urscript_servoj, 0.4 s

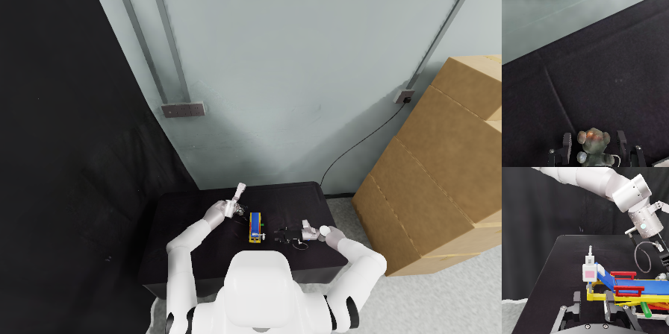R joints 56 51 -101 -63 84 -48 70, 379 -136 126, 4 100 -1, 100 -4 3, 32. L joints -72 18 94 -55 -93 34 17, 634 58 46, 54 -24 -81, -41 -91 -1, 59. Camera -58 14 1181, 67 -3 -74, -7 -100 -3
servoj([0.9729, 0.8858, -1.7665, -1.1028, 1.4702, -0.8356, 1.2187]) # right
rq_move(138) # right
servoj([-1.2543, 0.3123, 1.6416, -0.9612, -1.6183, 0.5856, 0.2943]) # left
rq_move(42) # left

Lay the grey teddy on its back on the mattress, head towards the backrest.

rq_move(141) # right
servoj([-1.2375, 0.2798, 1.6556, -0.9002, -1.6003, 0.5677, 0.2597]) # left
rq_move(38) # left
